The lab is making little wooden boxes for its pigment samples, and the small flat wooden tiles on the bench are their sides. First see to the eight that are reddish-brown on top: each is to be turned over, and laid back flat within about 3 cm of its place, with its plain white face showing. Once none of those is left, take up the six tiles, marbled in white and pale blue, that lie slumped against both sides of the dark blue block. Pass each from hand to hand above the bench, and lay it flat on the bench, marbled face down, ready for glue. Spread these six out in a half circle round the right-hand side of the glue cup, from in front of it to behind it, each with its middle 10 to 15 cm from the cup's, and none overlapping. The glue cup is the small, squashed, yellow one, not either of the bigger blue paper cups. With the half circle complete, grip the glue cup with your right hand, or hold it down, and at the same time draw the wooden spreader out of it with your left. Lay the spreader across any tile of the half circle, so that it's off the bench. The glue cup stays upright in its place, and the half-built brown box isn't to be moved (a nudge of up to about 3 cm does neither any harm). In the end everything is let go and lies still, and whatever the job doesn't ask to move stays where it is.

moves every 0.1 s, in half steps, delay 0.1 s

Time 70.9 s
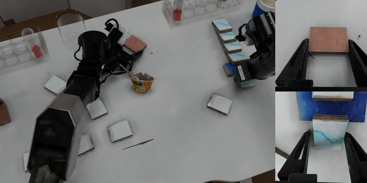C564 R578682347495598521598500522040 L502683375558542570577500437067

R501502498500500500460
R501502498500500500460
R501502498498500499460
hold
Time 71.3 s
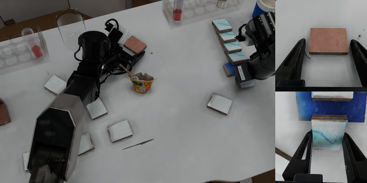C564 R578682347495598521598500522040 L502683375558542570577500437068

R496478501504494508490 L500480500496496492500
R494454500509488518490 L501458498490494484500
R477420505517484524490 L501424496487492475500
R467404510521482528490 L503400497485490468500
R447400514522480528490 L504392493483490467500
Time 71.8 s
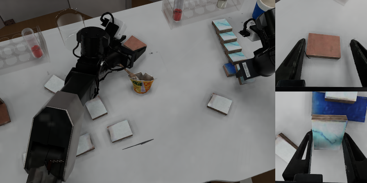C564 R575674346482595525594510531040 L502675375560540569579484441068

R436400517524480529490 L506394489483490469500
R423406517526480529490 L509398484481490469500
R417412517526480529490 L515402480481492467500
R417422517527480528490 L520414477481494467500
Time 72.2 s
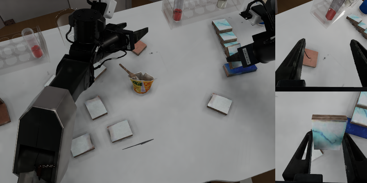C564 R562656349460585535586522546040 L503656373563535569577458452068

R419430516527480528490 L523426476479494468500
R424442513527480528490 L526440473479494468500
R432448514527482528490 L528444471479494468500
R441460508527484528490 L528452471479496468506
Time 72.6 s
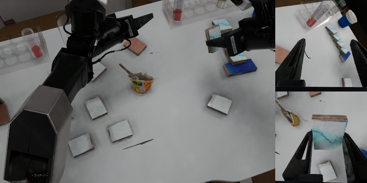C564 R546643354437565543572528563040 L507641368567530568564431467068

R445466508527484526490 L528456471479496468506
R452476506526484525490 L527466475479496468505
R456480507526484525490 L527472475478496470500
R474496502514492515490 L518484483487500483500
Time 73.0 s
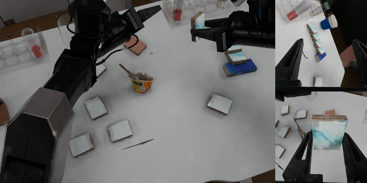C564 R536636356422542547560526576040 L512635363571524566547414482074

R477496501515492513490 L518486485487500481500
R473490504522490517490 L518486485483498476500
R478494503516492516490 L518490485487498483500
R481502500512494514490 L519490487488500484500
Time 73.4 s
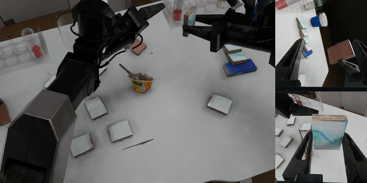C564 R532634357417529547554522581040 L515633361573522565537408490074

R480496502516492516490 L516490488487500481500
R481498500515492513490 L514494490487500481500
R487502500510496509490 L511496491489500488500
R487500500513494511490 L511496491490500486500
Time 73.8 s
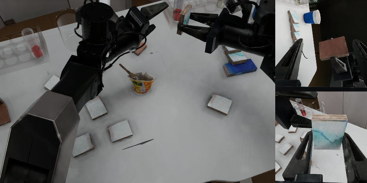C564 R529633358413515547549518585040 L517633360574519564525403499074

R485498501517494514490 L514494490485500481500
R484504505516494516490 L516496488483500480500
R487506500510496509490 L511496491491500489500
R494506498 L508496494
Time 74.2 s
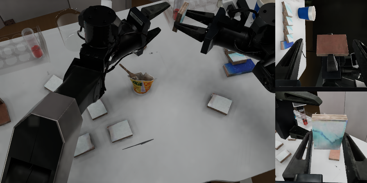C564 R527633359411503545545513588040 L519632358576516563514401509074

R497500497 L503494499
R496496499 L503496499
R498496499 L503496499
R499496497 L501496498
R498498499 L501496498
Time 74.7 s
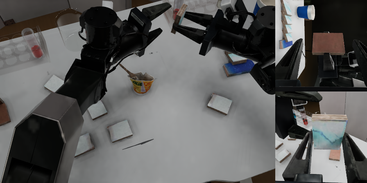C564 R527633359411503545545513588040 L519632358576516563513401509074

R498496499 L503496499
hold
hold
hold
hold
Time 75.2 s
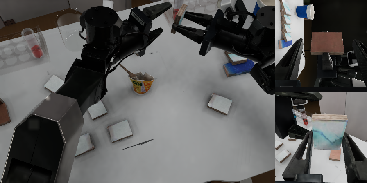C564 R527633358411502545545513588040 L520632358576516563513401509074

hold
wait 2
L511502499
L519502500
L523502499
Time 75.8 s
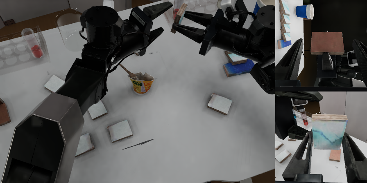C564 R527633358411502545545513589040 L521631358576515563513401508074

L521506500
L512508502
L511506499500502500500
L513504498
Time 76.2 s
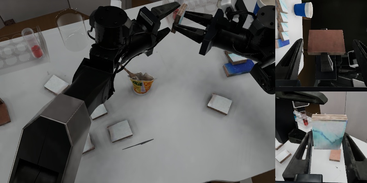C564 R527633358411502545545513589040 L524631358577515563513401508074

L516504497
L514504496
L507504498499500502460
L502504501499500502460
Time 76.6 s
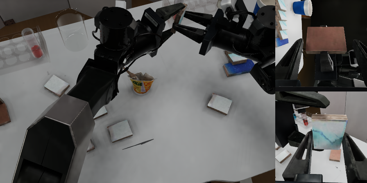C564 R527633358411502545545513589040 L527631357577515562513401508068

L499504502500500500460
L499500502502500501460
L499500502502500501460
L499500502502500501460
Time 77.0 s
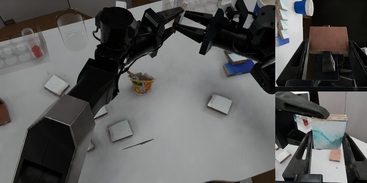C564 R527633359411502545545513589040 L527632357577516562513401509056

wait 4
R498502499500498500523
R499502497500498500523
R500500500500500500519
hold
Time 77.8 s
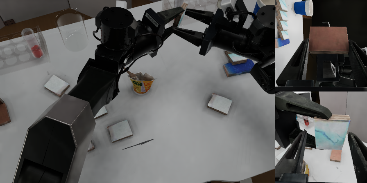C564 R526633358410502544544513589062 L527632357577516562514401508056

hold
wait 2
R524506497495504496500 L487510521504496506490
R546512494490508491500 L474520542508494513490
R564516504485510487500 L484544550512492521490
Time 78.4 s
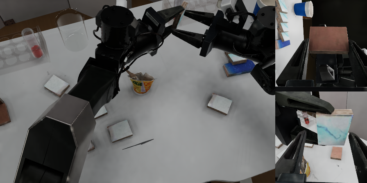C564 R529635357411507545546515588062 L526633360576516563518402504056

R572518519486512485500 L494562551515490524490
R562518522487512487500 L509558537512494521490
R556522529489512488500 L517556520510494520490
R554526536490512486500 L519552512514494521490
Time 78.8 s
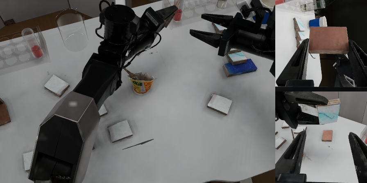C564 R541640361416520550554518582062 L524644369568522570533406497056

R554526541487512487500 L521548507514496521490
R552528546487512487500 L518548504514496521490
R551532550488514486500 L515552499513494525490
R546534546487514487500 L514546496510496522490
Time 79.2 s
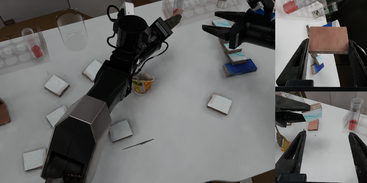C564 R549645368422531554561520577062 L527651370562524575546412490056

R544536546485514487500 L515548492511496525490
R544540548485516482500 L511550493514494530490
R533528536489512488500 L509540490508496521490
R527526534489514488500 L510538489507498523490
